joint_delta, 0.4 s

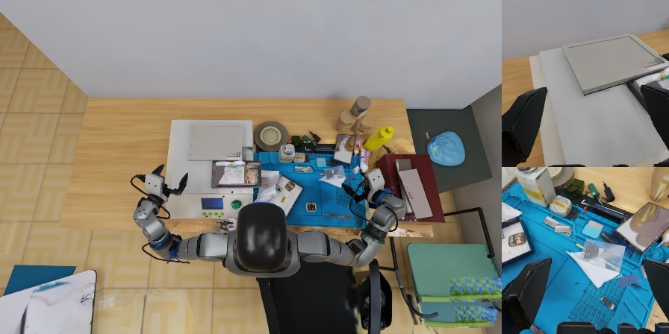R joints 5 -53 -48 -4 13 46 84, 222 -339 143, 68 41 -60, 47 -88 -7, 82. L joints -2 54 70 -37 -32 83 -63, 233 278 228, 89 -35 -28, -36 -93 3, 82. Camera -11 41 1025, 31 -1 -95, -1 -100 1

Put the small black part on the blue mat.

R484451581576463380528445
